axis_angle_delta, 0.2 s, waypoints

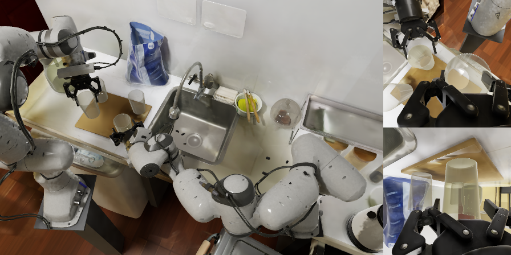R 280 274 93, 79 49 -38, -53 85 -1, 89. L 311 405 210, -49 -15 -86, -29 96 0, 75. Camera -428 -56 1222, 53 2 -85, 4 -100 0

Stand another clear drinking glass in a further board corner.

right position: -2.1 -1.5 0.6; rotation: 0.34 0.94 -0.05 0.2
left position: 2.2 3.0 -3.8; rotation: -0.13 0.00 -0.99 3.5; gripper: 3.5
